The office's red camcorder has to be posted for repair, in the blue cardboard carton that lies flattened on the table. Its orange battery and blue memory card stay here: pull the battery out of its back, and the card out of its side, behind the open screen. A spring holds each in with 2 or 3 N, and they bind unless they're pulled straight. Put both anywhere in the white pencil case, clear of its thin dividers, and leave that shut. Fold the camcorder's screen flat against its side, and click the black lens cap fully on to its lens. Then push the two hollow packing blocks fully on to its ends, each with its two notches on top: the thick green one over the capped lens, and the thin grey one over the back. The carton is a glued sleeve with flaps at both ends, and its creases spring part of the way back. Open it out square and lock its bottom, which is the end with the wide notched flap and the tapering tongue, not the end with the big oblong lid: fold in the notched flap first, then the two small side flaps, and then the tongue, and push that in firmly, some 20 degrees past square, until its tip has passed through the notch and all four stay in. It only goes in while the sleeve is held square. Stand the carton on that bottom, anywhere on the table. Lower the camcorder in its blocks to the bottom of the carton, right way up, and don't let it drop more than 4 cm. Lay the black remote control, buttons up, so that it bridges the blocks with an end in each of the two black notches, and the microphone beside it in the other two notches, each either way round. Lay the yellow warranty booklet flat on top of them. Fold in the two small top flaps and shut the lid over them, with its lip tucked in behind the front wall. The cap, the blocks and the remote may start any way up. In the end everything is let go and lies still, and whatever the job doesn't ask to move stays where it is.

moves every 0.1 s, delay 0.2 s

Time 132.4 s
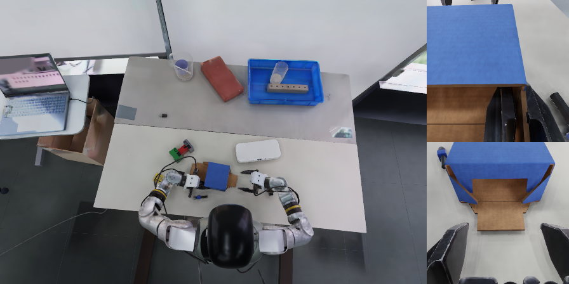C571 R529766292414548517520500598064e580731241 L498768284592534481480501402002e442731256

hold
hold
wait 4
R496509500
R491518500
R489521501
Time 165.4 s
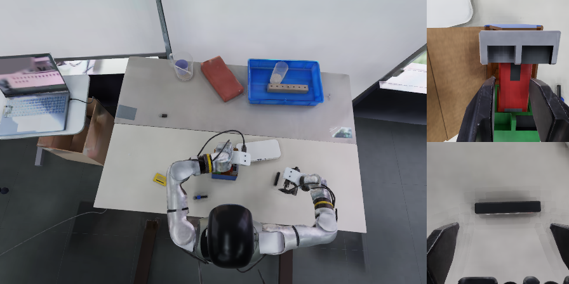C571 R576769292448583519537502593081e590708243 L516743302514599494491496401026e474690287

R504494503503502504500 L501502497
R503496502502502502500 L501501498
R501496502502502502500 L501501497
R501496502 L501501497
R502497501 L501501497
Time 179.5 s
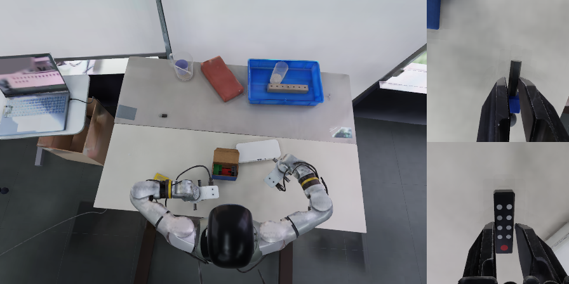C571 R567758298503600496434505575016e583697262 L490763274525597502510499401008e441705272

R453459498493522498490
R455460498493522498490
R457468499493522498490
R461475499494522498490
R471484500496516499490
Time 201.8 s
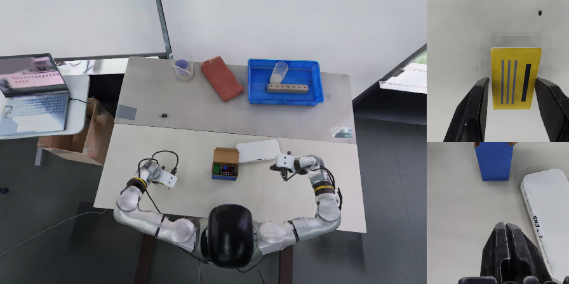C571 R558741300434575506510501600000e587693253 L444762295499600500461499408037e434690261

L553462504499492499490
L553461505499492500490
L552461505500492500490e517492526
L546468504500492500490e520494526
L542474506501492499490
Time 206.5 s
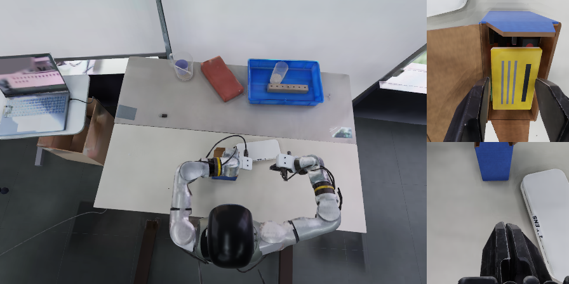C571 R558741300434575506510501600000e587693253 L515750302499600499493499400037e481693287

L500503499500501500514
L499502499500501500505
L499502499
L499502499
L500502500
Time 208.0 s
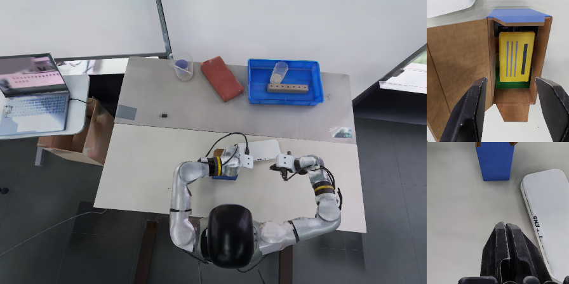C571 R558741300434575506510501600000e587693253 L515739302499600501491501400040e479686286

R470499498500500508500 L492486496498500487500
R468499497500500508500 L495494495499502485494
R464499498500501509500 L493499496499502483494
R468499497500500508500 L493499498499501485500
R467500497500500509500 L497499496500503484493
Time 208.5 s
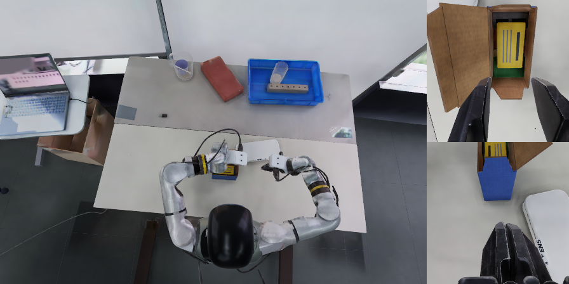C571 R546741300426567507510500599000e587693254 L509736303518598498495498400030e467684284

R464499498500500510500 L495500497500503482494
R468499497500500508500 L494499498500502484500
R483498498500500505500 L496498497500503482493
R495499499 L495499498500503480493
R497499500 L489500499500501477490
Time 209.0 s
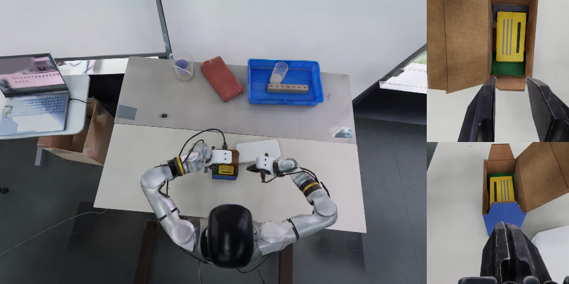C571 R533741299420559508510501599000e586695256 L505738302539592495494497400022e451691279

R498498500 L492498499502503475493
R498498500 L497494500503503483500
R498498500 L499492500503504484495
L497494501502503485500
L493497501501501484500
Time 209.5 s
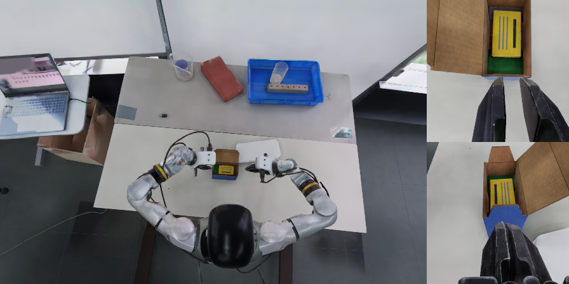C571 R533741299419558507510501599000e586695256 L499741302562578494493497400010e440698272

L498493502502502489500
L499492502502501490494
L498494501501501490494
L495496500500501489500
L496494501501501488500
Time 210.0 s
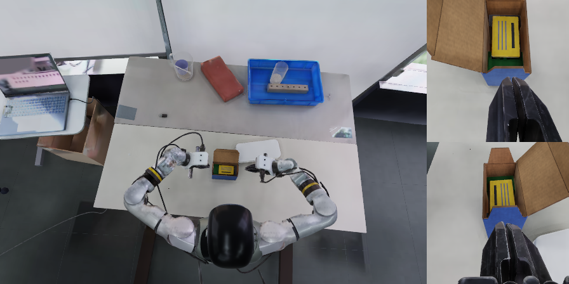C571 R533741299419558508510501599000e586695256 L496743302573568493493497400000e437701268

L496493502501501489500
L499492502501500492500
L501491502501500495500
L503492501501501497500
L502493501
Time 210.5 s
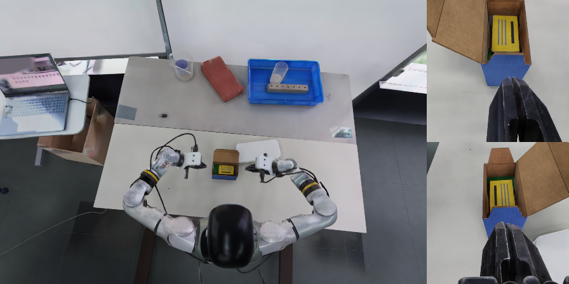C571 R533741299419558508510501599000e586695256 L494744302580560492492498400000e436703266

L502493500
L503493500
L502494500
L501496500
L501497500
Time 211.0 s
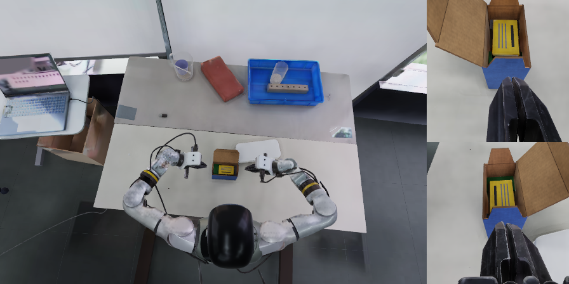C571 R533741299419558508510501599000e586695256 L494742302581559492492498400000e436703266

hold
hold
hold
hold
hold
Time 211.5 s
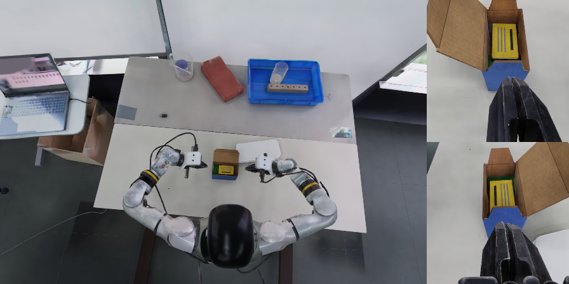C571 R533741299419558508510501599000e586696257 L494742302581558492491498400000e437703267

R490509502500499500500 L507508501
R479517504500497500500 L513516502500499500500
R477517504 L519515501
R483513502 L521511499
R489511500 L518509497
R489510499 L515510497
R492511499 L509512498
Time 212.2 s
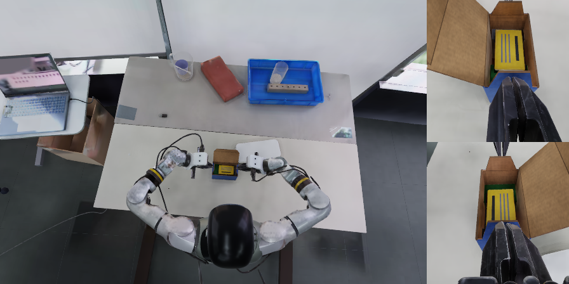C571 R524745301418557506508501600000e584699262 L502745302581558493492499400000e439706269

R495512499 L507512498
R498512499 L503513498
R501512499 L501512499
R501509498 L500510499
R502507498 L500507498
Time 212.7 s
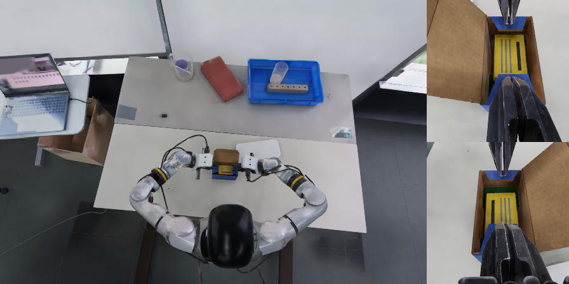C571 R520748301418557505507501600000e582701264 L505748302581558493492499400000e440707270

R505502498 L489495500498500498514
R508499498 L478484503497500497507
R508499498 L479482504497500496500
R508496498 L486485510494499490500
R508493498 L491488515491499484506
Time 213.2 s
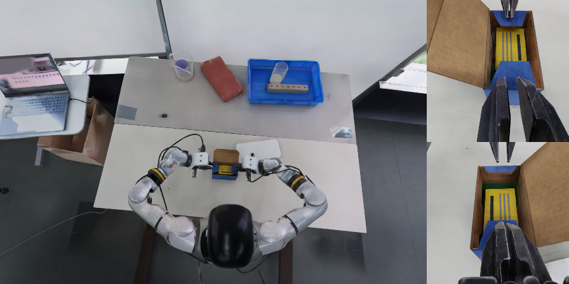C571 R522749301419558506508501600000e583701264 L499745303582556492493496400005e440708270

R510491499 L490489521489497480515
R509490498 L488490522489497480513
R506489496 L496493526490497483518
R504488493501500502500 L505496528491497485513
R500489489 L514501519495498491508
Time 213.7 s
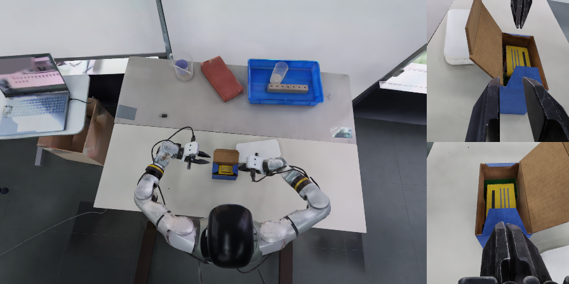C571 R526746301419558506508501600000e584699261 L498741311594531486491482402024e444712273

R498490488500500503500 L516504509498498497500
R495491486500499503500 L511501496500499500491
R496492487500500503500 L508497489500501501490
R496492486500500503500 L503497484501501500481
R496492486500500504500 L503498482502502500486
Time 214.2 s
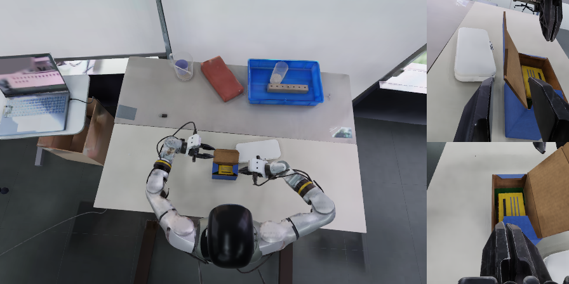C571 R525741296417555506508501600000e586696257 L502740315596524488493479402023e450716276

R496492486500500504500 L502499485509501500483
R495492486500500504500 L503498488516502499490
R495492486499500503500 L503500489521502499500
R496493485499500503500 L503501489522502499500
R496493485499500503500 L503502489523501499500
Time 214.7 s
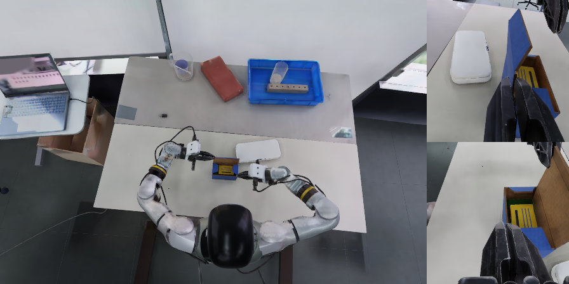C571 R523737291414551507508500600000e587694253 L502739310597524492493494400002e443715272

R496493485499500503500 L503502489523501499498
R496493485499499504500 L502503489523502499498
R496493485499500504500 L502504489523502499498
R494498493499502503500 L502505489523501499498
R491503501499505501500 L502505489523501500498
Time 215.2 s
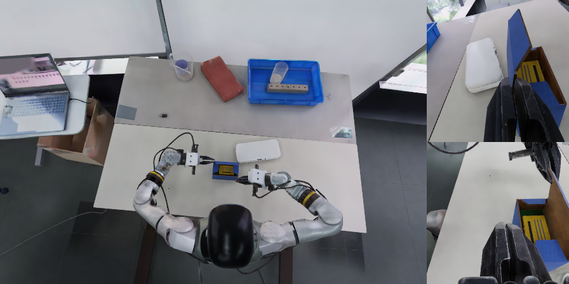C571 R521733286412547507508500600000e588692250 L502739306597523499493528404002e440717267

R490507506499507500500 L501506490523501500498
R490509507498507500500 L501507490523501500498e500513490
R490508507498507500500 L501507490523501499498e501515490
R490509507498507500500 L501508491522501500498
R492509507499508499500e499511506 L501508491523501500498
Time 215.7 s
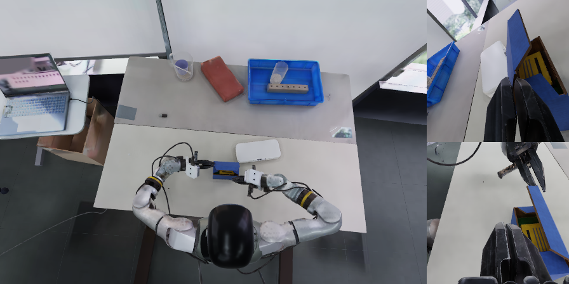C571 R517734288412545515516500599000e588694252 L502741303598519507495559419002e439720264

R491509507499507499500e498512507 L500508492522501500498
R489508507500510499500 L500508492522501500498
R486508508501512500500 L500509492522501500498
R486511505499514500500 L500506494515501500498
R487513504499514500500 L500504496507501500498
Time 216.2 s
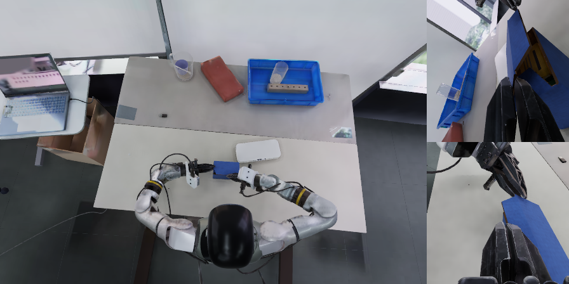C571 R512737293415546527530499595000e587698256 L502744301598514513496583444002e440725261

R493515501498509499500 L500502497
R498517498498504499500 L501502496
R501513498 L501502496
R501509498 L502502496
R502509499 L502502497
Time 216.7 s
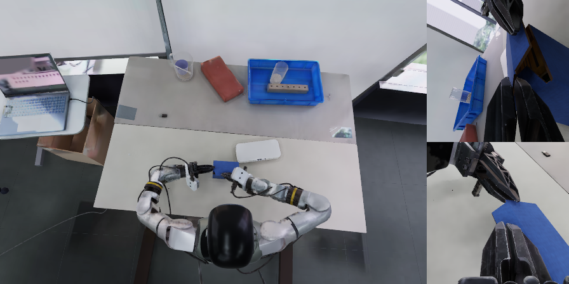C571 R508742294419545537542501591000e585702259 L502744301598513514496586450002e441727260

R502512499 L502501497
R502513500 L501501497
R503514501 L501501497
R503511500 L501501497
R503510501 L501501497
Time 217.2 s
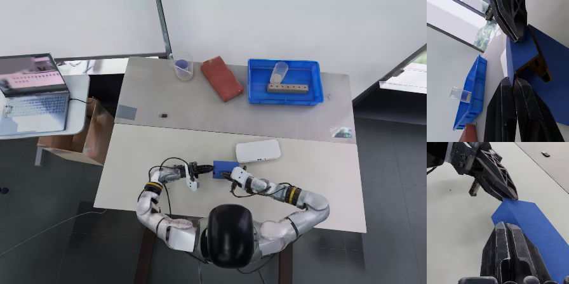C571 R508743296418545537541501591000e585704260 L502744301598513514496586450002e441727260

R503510502 L501501498
R503510502 L501501498
R503508500 L501501498
R503506499 L501501498
R503506499
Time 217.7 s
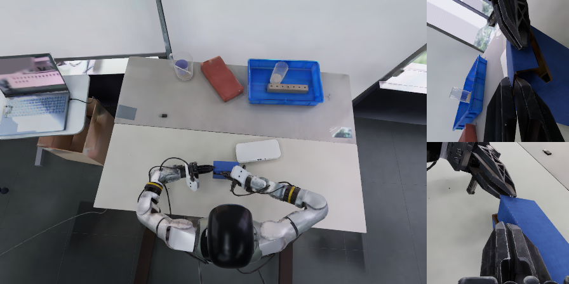C571 R508745296418545536540501591000e584705261 L502744301598513514496586449002e441727260

R503506500
R503506500
R503504500
R502502500
hold
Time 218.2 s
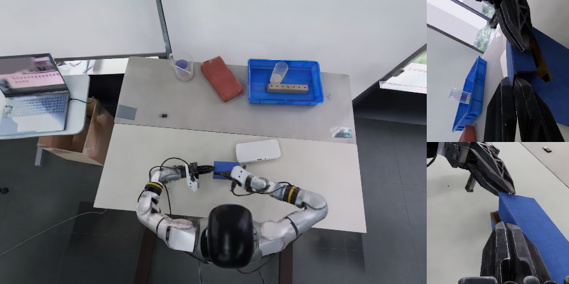C571 R509746296419546536541501591000e584705261 L502744300598512513496586449002e441727260

hold
R501501501
R501501502
R501502501 L499501500504500500498
R500503500 L499503499508500500498
R499503499 L499503499511500500498
R499502500 L499504499511500500498
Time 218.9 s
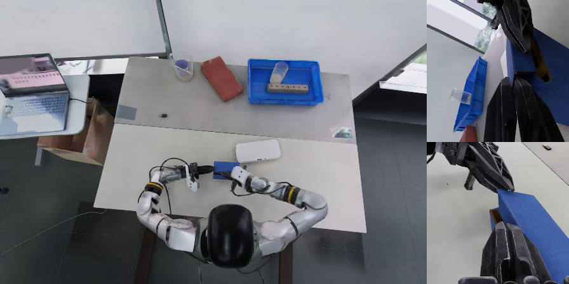C571 R509747296419547536541501591000e584705261 L503745300598511514497588452002e442728259

R499501500 L499504499511500500498
R499500500 L498504499510500500498
R498499500 L498503499510500501498
R498499500 L498503500509500501498
R497498500 L498503500509500500498
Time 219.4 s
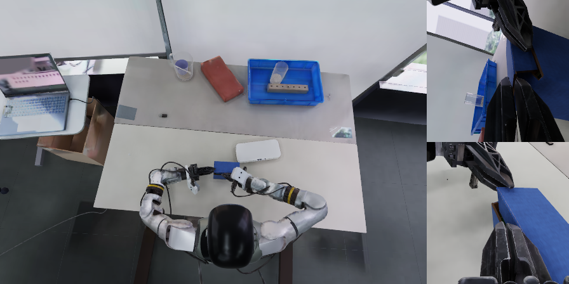C571 R509749295419548535541502591000e584706260 L503746300599508515498594467002e444731258

R498499500 L498503500508500500498
R498499500 L498502500505499500498
R498499500
R498499495 Le496495500
R498499490 Le495494502
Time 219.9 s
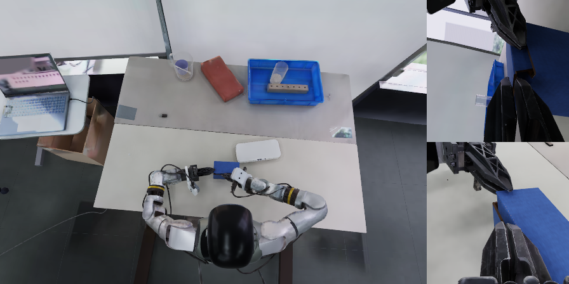C571 R509749295419547536541501591000e584706260 L502747299599506516498597476002e445733257

R498494490
R498489492
R496487493 L500500502
R495489495499498502500 L500499502
R495489495500498502500 L500499502
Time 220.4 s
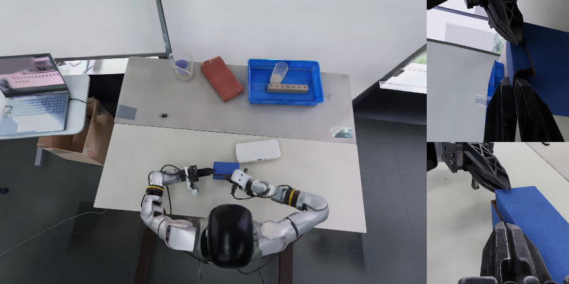C571 R510747294421548538543499590000e585705259 L502747299599506515498597476002e444732257

R495488496500497502500 L499500502
R495487496500497502500 L499500502
R495487496499497502500 L499500502
R495488495499498502500 L499500502e497495503
R495491495499498502500 L499500502e497495503
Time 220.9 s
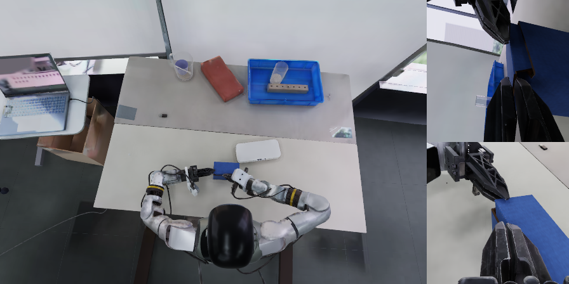C571 R510744294421548539544499590000e585703259 L502747299599506515498597476002e444732257

R495494495499497502500
R496495496500497502500
R496496496
R496496497
R496496497
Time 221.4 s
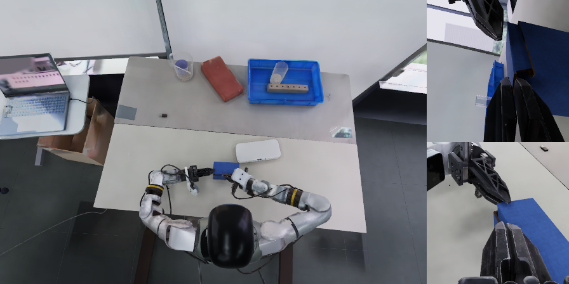C571 R510743294421548538543500590000e585702259 L502747299599506515498597476002e443731258

R496496497
R497497498
R498498498
R498499499
hold
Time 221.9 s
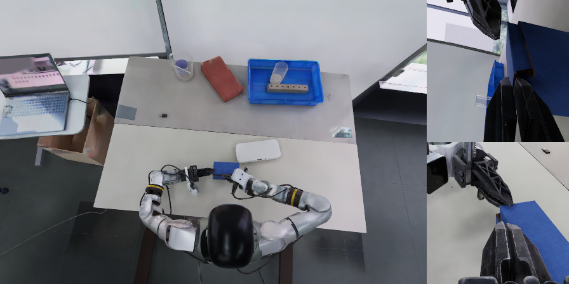C571 R509742293420547537542500591000e585702259 L502747299599506516498597476002e443731258

hold
hold
hold
R506501514
R512502528
R510507524
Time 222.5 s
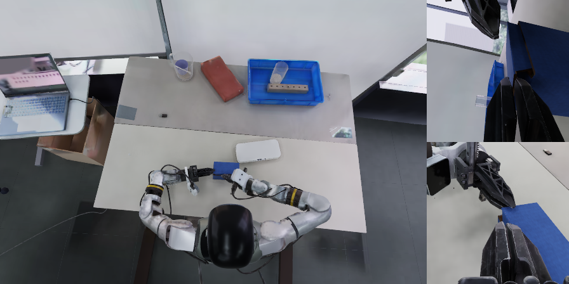C571 R509742294419546536541500591000e585703259 L502747299599506515498597476002e443731258

R505511511
R501509501 L500499500500500500514
R502506499 L500499500500500500507
R502503499
R502503499
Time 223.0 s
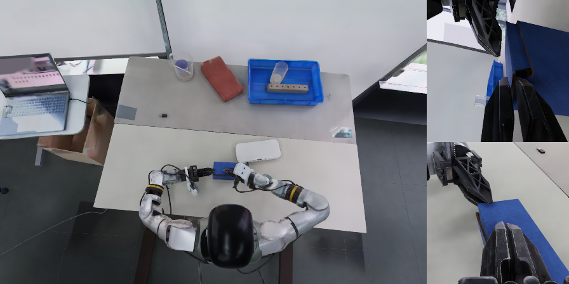C571 R511744299419546537541500591000e585704260 L502747299599507516497597476010e443731258

R502503499
R502503499
R501502500
L494499498
L487498497
